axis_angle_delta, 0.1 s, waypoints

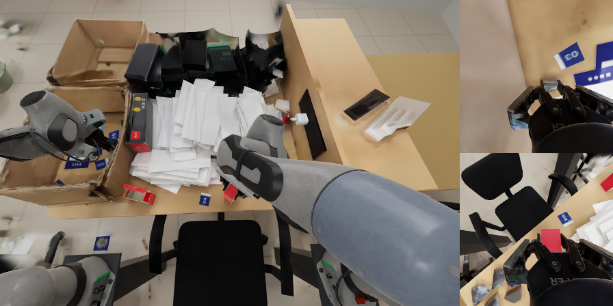R 268 -54 76, -39 31 -87, 64 77 0, 51. L 485 454 26, -2 -12 -99, 16 98 -12, 39. Camera 124 -26 793, 40 -4 -92, -4 -100 3

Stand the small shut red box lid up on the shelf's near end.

right position: -0.1 0.0 0.5; rotation: 0.81 0.38 -0.44 0.7; gripper: 1.0
left position: 0.2 0.1 -1.0; rotation: 0.32 0.12 0.94 1.2; gripper: 0.0
